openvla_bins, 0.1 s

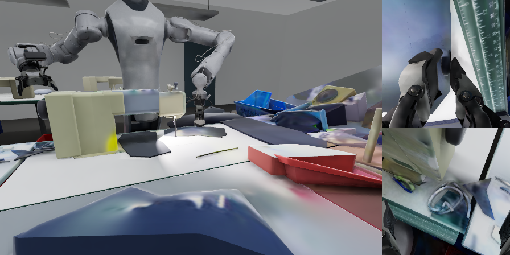R -615 -145 810, 57 72 -39, -71 21 -67, 121. L 45 -17 1137, 0 96 27, -4 -27 96, 8. Camera 308, 0 -96 -27

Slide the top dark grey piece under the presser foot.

128 128 128 128 128 128 255 129 128 127 128 139 132 0
